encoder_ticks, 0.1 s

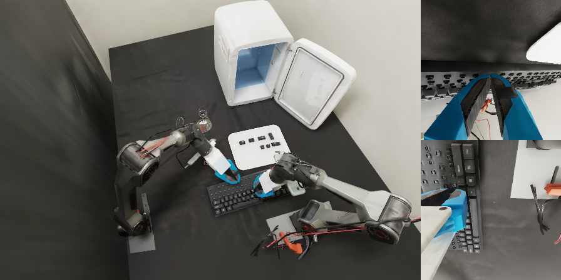R joints 31 66 -40 0 65 -99, 128 -164 38, 2 3 -100, -97 -26 -3, 13. L joints 35 114 -70 -51 61 93, 173 -76 31, -40 -56 -73, 64 -74 22, 0. Camera -135 26 955, 48 0 -88, -2 -100 -2
2398,2795,1594,2045,2785,920,13,2448,3342,1253,1465,2747,3101,0

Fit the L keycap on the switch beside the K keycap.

2397,2801,1587,2047,2786,918,9,2440,3365,1259,1476,2722,3100,0
